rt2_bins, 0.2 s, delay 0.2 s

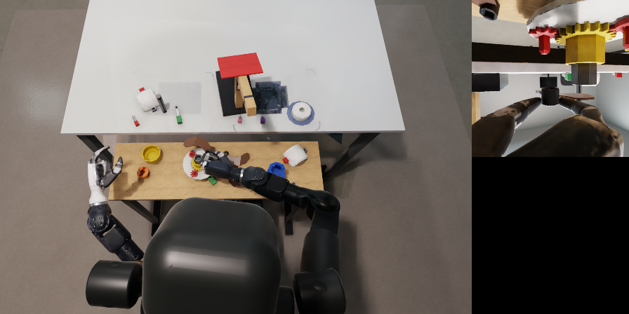R 446 77 34, 87 42 -26, -43 90 1, 18, tips -1 92 168, 6 135 172, -6 102 117, -26 105 118, -44 107 116. L 385 370 144, 78 -59 22, 57 81 14, 46, tips -6 73 182, -5 140 187, 9 98 122, 27 101 123, 45 104 119. Camera 12 -37 1085, 37 1 -93, 4 -100 0

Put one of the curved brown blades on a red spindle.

0 129 126 124 128 127 128 255 128 128 128 128 128 128 128 128 128 128 128 128 128 128 128 128 128 128 128 128 128 112 128 128 128 128 128 128 128 128 128 128 128 128 128 128 128
